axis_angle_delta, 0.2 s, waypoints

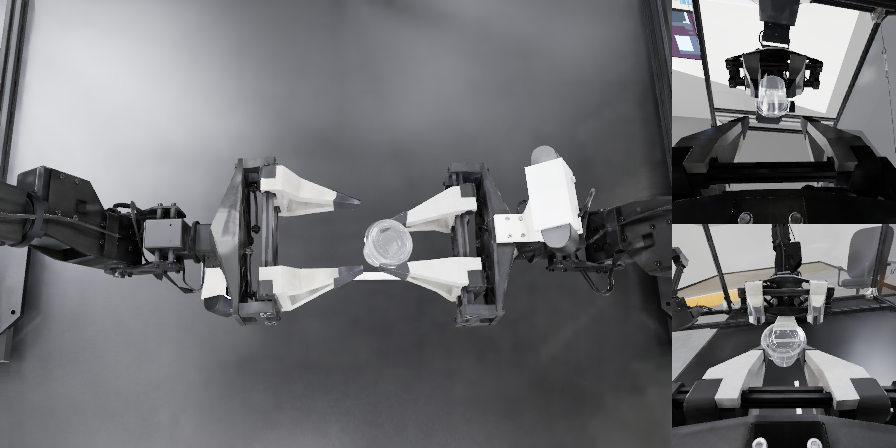R -3 -47 166, 0 100 -1, 100 0 -10, 33. L 2 -6 192, 1 -100 3, 99 1 -11, 59. Camera -152 9 781, 27 -1 -96, -1 -100 0

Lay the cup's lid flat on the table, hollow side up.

right gripper: 3.0
left position: -0.4 -2.2 -0.7; gripper: 5.4
